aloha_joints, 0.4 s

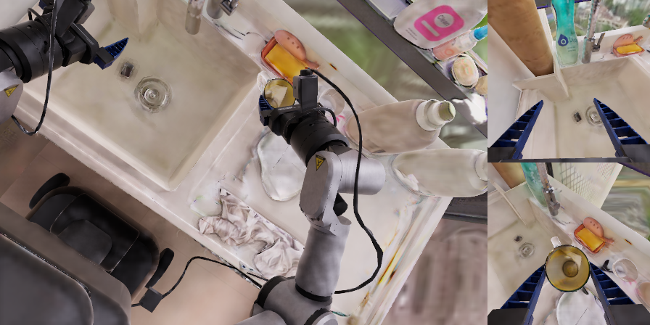R joints -53 -53 24 -84 103 -68 69, 551 -166 133, 45 49 -75, 73 -68 0, 75. L joints -4 10 6 -138 -167 -79 -84, 441 230 110, 82 -9 -56, -14 -99 -4, 102. Camera 245 -72 848, 18 -16 -97, 58 -78 24
[-0.064, 0.170, 0.108, -2.411, -2.907, -1.374, -1.472, 1.00, -0.923, -0.918, 0.421, -1.464, 1.798, -1.187, 1.198, 0.74]

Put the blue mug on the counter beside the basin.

[-0.064, 0.170, 0.108, -2.411, -2.907, -1.374, -1.472, 1.00, -0.990, -0.905, 0.403, -1.221, 1.735, -1.201, 1.011, 0.57]
